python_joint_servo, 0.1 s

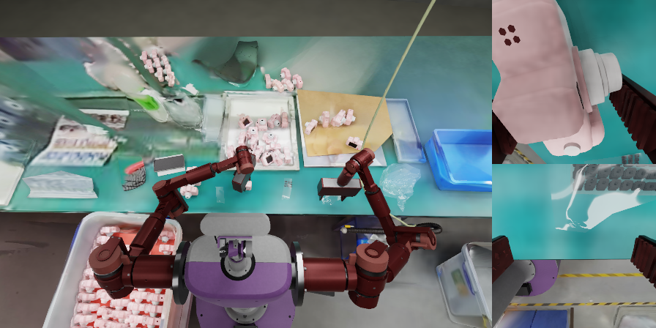R joints 147 -43 -115 -106 71 128 39, 375 -401 79, -1 1 -100, -1 -100 -1, 92. L joints 18 100 -21 -74 -61 104 -143, 452 -5 57, -2 -3 -100, 92 -39 -1, 54. Camera -113 -39 1284, 48 3 -88, 2 -100 -2
right.servo_j([2.567, -0.758, -2.015, -1.848, 1.246, 2.229, 0.684])
right.gripper.move(0.092)
left.servo_j([0.315, 1.748, -0.359, -1.291, -1.066, 1.815, -2.487])
left.gripper.move(0.054)

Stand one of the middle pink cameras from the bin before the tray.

right.servo_j([2.572, -0.757, -2.014, -1.844, 1.246, 2.232, 0.682])
left.servo_j([0.315, 1.742, -0.361, -1.298, -1.063, 1.812, -2.480])
left.gripper.move(0.046)
